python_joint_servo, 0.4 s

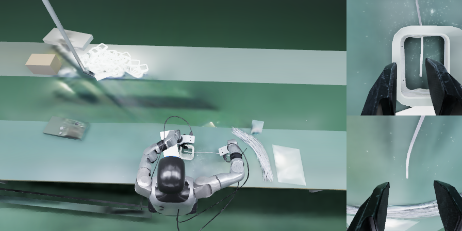R joints -54 -80 68 24 -15 -4 64, 265 -399 49, 4 -37 -93, 99 14 -1, 43. L joints -74 12 -54 24 -5 50 -66, 300 -88 53, -6 -52 -86, -100 9 1, 26. Camera -150 6 1191, 51 0 -86, 3 -100 1
right.servo_j([-0.934, -1.394, 1.178, 0.426, -0.260, -0.064, 1.118])
right.gripper.move(0.043)
left.servo_j([-1.295, 0.201, -0.942, 0.417, -0.096, 0.869, -1.144])
left.gripper.move(0.026)

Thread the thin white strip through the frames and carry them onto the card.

left.servo_j([-1.256, 0.230, -0.918, 0.305, -0.107, 0.934, -1.127])
left.gripper.move(0.030)
